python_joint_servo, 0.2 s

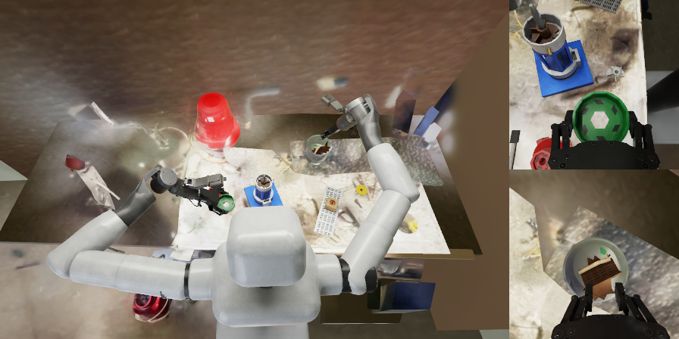R joints 95 39 -91 -50 47 64 48, 622 -306 181, 32 19 -93, 51 -86 0, 29. L joints -105 80 110 -120 -54 22 -56, 309 133 178, 0 -71 -71, -100 0 0, 70. Camera -124 25 1135, 52 -1 -86, -3 -100 -1
right.servo_j([1.665, 0.679, -1.592, -0.877, 0.823, 1.118, 0.845])
right.gripper.move(0.029)
left.servo_j([-1.831, 1.393, 1.918, -2.102, -0.945, 0.378, -0.977])
left.gripper.move(0.070)

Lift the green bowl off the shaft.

left.servo_j([-1.790, 1.435, 1.957, -2.115, -0.905, 0.334, -0.954])
left.gripper.move(0.028)
